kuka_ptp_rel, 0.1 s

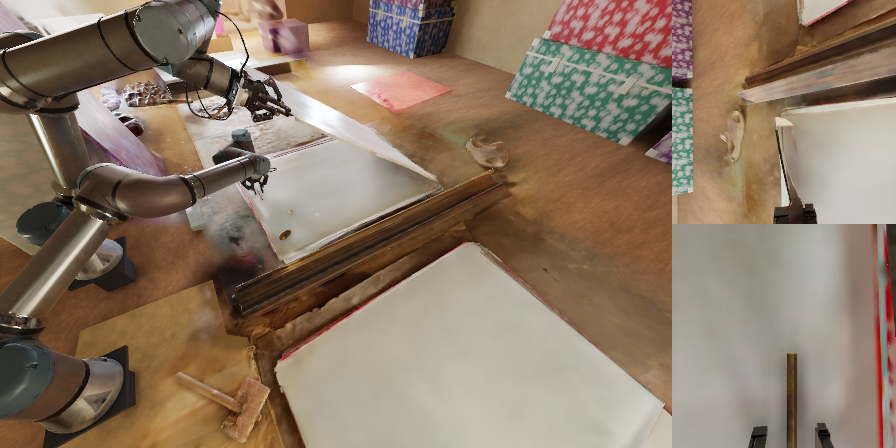R joints 127 -18 37 -108 -90 -52, 618 412 18, 0 0 -100, -100 0 0, 31. L joints 65 -65 53 50 73 78, 727 121 515, 81 -5 -58, -58 3 -82, 10. Camera 492 -586 845, 33 56 -76, 87 -50 1

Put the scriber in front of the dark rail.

R: PTP_REL {A1 0.01, A2 0.06, A3 -0.08, A4 0.01, A5 0.00, A6 0.01}
R: GRIP(29.6)
L: GRIP(0.0)
